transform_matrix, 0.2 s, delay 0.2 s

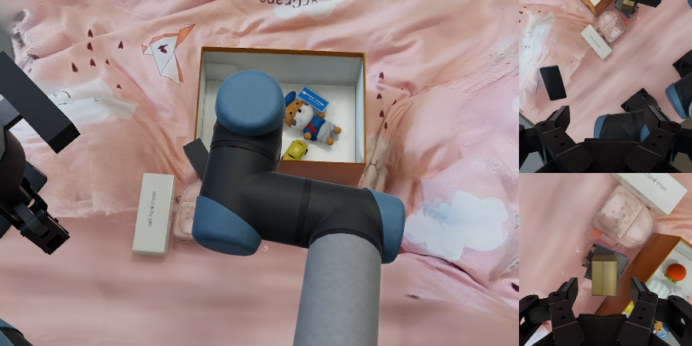R 380 -59 167, 0 0 -100, 82 58 0, 60. L 242 157 462, 0 0 -100, -65 -76 0, 85. Camera 83 -93 1071, 33 3 -94, 8 -100 0
right matrix: -0.578 0.816 0.003 0.380 0.816 0.578 -0.003 -0.059 -0.004 0.001 -1.000 0.167; gripper: 0.060
left matrix: 0.758 -0.652 0.003 0.242 -0.652 -0.758 0.004 0.157 -0.001 -0.005 -1.000 0.462; gripper: 0.085

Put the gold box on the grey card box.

done
